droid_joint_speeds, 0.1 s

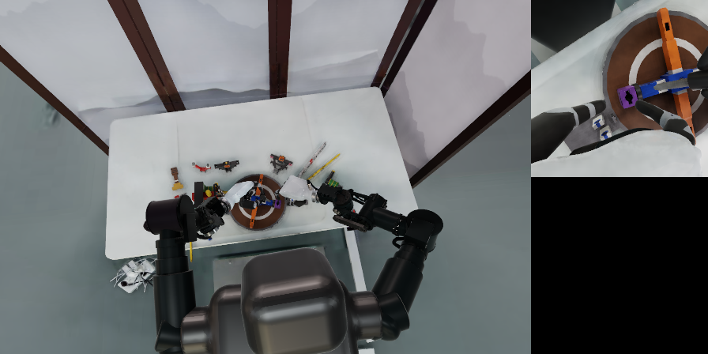R joints 59 -33 8 88 -99 5 2, 378 -57 103, -20 30 -93, 51 85 16, 29, tips -30 130 184, -36 174 192, -34 130 137, -57 133 135, -75 133 133. L joints -102 5 64 -94 -20 32 -39, 394 17 125, -24 -83 -50, 95 -31 6, 16, tips 46 132 180, 53 165 188, 48 129 136, 70 130 131, 89 132 128. Camera 40 19 1244, 36 -2 -93, -8 -100 -2

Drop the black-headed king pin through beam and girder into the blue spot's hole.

[0.00, 0.00, 0.00, 0.00, 0.00, 0.00, 0.00, 0.65, 0.000, 0.000, 0.000, 0.000, 0.000, 0.000, 0.000, 0.000, 0.000, 0.000, 0.000, 0.000, 0.000, 0.000, 0.000, -0.04, 0.22, -0.18, 0.28, 1.14, -0.15, 0.46, 1.00, 0.000, 0.000, 0.000, 0.000, 0.000, 0.000, 0.000, 0.000, 0.000, 0.000, 0.000, 0.000, 0.000, 0.000, 0.000]
